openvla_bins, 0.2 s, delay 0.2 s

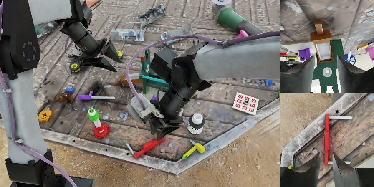R 44 115 550, -52 78 34, -55 -61 57, 21. L -89 -100 695, 50 58 64, 35 -82 46, 40. Camera 558, -8 -62 -78

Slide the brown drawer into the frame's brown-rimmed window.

128 128 128 128 128 128 62 128 128 128 128 128 129 118
